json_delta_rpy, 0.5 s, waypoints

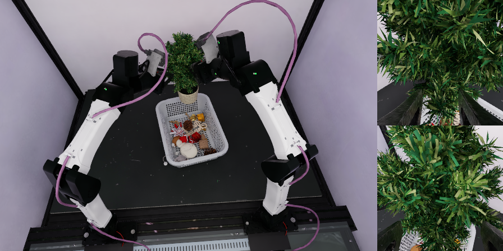R 424 -67 441, 74 48 -46, 56 -83 3, 71. L 437 43 396, 66 -66 -37, -69 -72 4, 32. Camera -155 -9 927, 57 -1 -82, -6 -100 -3

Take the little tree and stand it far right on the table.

{"right": {"position": {"x": -0.9, "y": -0.7, "z": 0.8}, "rotation": {"roll": 0.2, "pitch": 0.2, "yaw": -0.1}, "grip": 0.15}, "left": {"position": {"x": 0.1, "y": -1.0, "z": -2.0}, "rotation": {"roll": 0.2, "pitch": 0.4, "yaw": -0.1}, "grip": 0.00}}
